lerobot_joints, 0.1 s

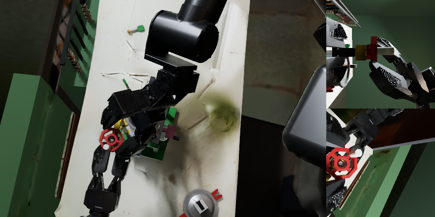R joints 64 -146 -65 -119 -124 17 -36, 469 61 283, 52 49 -70, 69 -72 1, 56. L joints 128 138 93 -64 80 -40 -67, 469 67 221, 5 -99 15, -100 -5 -1, 17. Camera 304 198 1105, 8 -29 -96, -97 -26 0
{"right_j1.pos": 64.3, "right_j2.pos": -146.1, "right_j3.pos": -65.2, "right_j4.pos": -119.1, "right_j5.pos": -124.2, "right_j6.pos": 17.0, "right_j7.pos": -36.1, "right_grip.pos": 68, "left_j1.pos": 127.6, "left_j2.pos": 137.9, "left_j3.pos": 93.3, "left_j4.pos": -63.6, "left_j5.pos": 80.0, "left_j6.pos": -40.0, "left_j7.pos": -67.1, "left_grip.pos": 20}

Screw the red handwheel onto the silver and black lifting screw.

{"right_j1.pos": 63.6, "right_j2.pos": -146.0, "right_j3.pos": -65.5, "right_j4.pos": -119.1, "right_j5.pos": -125.0, "right_j6.pos": 17.6, "right_j7.pos": -36.0, "right_grip.pos": 51, "left_j1.pos": 127.0, "left_j2.pos": 136.9, "left_j3.pos": 93.3, "left_j4.pos": -65.5, "left_j5.pos": 79.8, "left_j6.pos": -39.4, "left_j7.pos": -66.2, "left_grip.pos": 3}
